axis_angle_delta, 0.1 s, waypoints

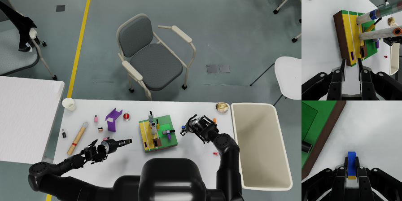R 431 -168 45, 21 18 -96, 71 -70 2, 16. L 300 177 155, 38 -63 -68, 4 -72 69, 24. Camera 28 29 1372, 41 3 -91, 6 -100 0

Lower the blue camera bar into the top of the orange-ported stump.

right position: 0.0 -0.2 1.2; rotation: -0.08 -0.33 0.94 10.8; gripper: 0.0
left position: -1.0 -5.9 1.9; rotation: 0.11 -0.35 -0.93 10.7; gripper: 2.4
